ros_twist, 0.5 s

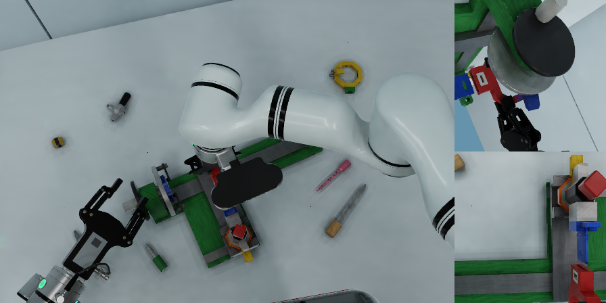R 347 9 135, 2 0 -100, -12 99 0, 14. L 314 151 216, 68 -73 -7, 70 61 38, 41. Camera 112 49 1063, 26 -7 -96, -26 -97 0

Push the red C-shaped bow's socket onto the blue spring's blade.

right_twist: {linear: {x: -0.009, y: 0.001, z: 0.000}, angular: {x: 0.00, y: 0.00, z: 0.00}}
right_gripper: {position: 0.000}
left_twist: {linear: {x: 0.000, y: 0.000, z: 0.000}, angular: {x: 0.00, y: 0.00, z: 0.00}}
left_gripper: {position: 0.042}
